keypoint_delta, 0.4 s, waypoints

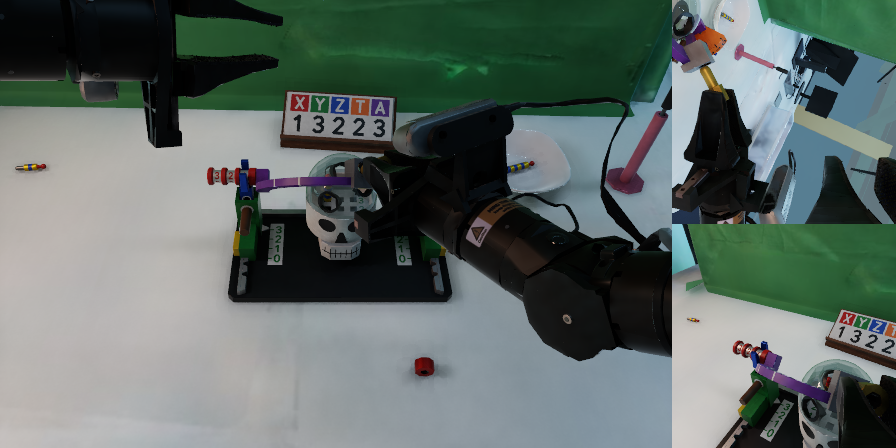R 55 348 382, -51 27 82, 85 6 52, 16. L -51 214 370, 85 26 45, 5 -90 43, 21. Camera 537, 2 75 67, 100 -3 0

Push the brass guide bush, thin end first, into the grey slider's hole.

R501500502504499504497498499 L499499501501498501500506497
